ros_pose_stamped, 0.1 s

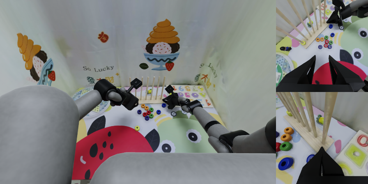R 617 -114 23, 55 58 -59, 73 -69 0, 0. L 480 85 167, 40 -41 -82, -71 -70 1, 39. Base. Camera 64 58 682, 69 1 -72, 1 -100 0
right_pose: {position: {x: 0.6166, y: -0.1136, z: 0.0228}, orientation: {x: -0.820, y: -0.353, z: -0.414, w: 0.177}}
right_gripper: {position: 0.0000}
left_pose: {position: {x: 0.4795, y: 0.0847, z: 0.1668}, orientation: {x: 0.880, y: -0.367, z: 0.276, w: 0.119}}
left_gripper: {position: 0.0392}
base: {forward: 0.0000, left: 0.0000, turn_left: 0.000}

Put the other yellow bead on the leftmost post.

right_pose: {position: {x: 0.6137, y: -0.1139, z: 0.0200}, orientation: {x: -0.826, y: -0.350, z: -0.406, w: 0.176}}
left_pose: {position: {x: 0.4583, y: 0.0795, z: 0.1457}, orientation: {x: 0.880, y: -0.367, z: 0.276, w: 0.119}}
left_gripper: {position: 0.0400}
base: {forward: -0.0001, left: 0.0001, turn_left: 0.000}
